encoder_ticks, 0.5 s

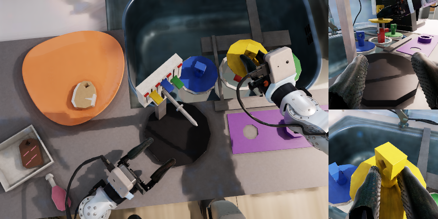R joints -53 -79 67 -2 92 -2 -13, 398 -216 111, 91 17 -37, 18 -98 -1, 20. L joints -8 32 -22 1 -33 -15 -43, 264 29 76, 43 -90 7, -90 -43 0, 53. Camera 163 45 803, 25 -7 -97, -28 -96 0
1441,1149,2809,2021,3093,2028,1897,20,1962,2414,1803,2061,1669,1881,1553,53

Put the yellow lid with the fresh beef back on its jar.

1497,1186,2767,2048,3045,2017,1901,7,1961,2411,1800,2058,1669,1882,1553,54
